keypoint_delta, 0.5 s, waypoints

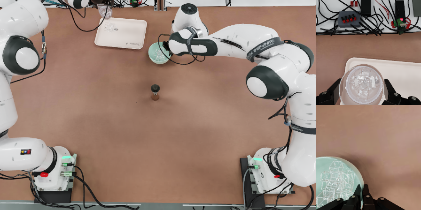R 56 1003 661, -16 99 4, 97 17 -19, 6. L -321 885 894, 2 94 35, 100 0 -4, 74. Camera 1060, -2 95 33, 100 2 0

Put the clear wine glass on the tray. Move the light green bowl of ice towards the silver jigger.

R499504501477496504522504495 L498504499516500496485500498
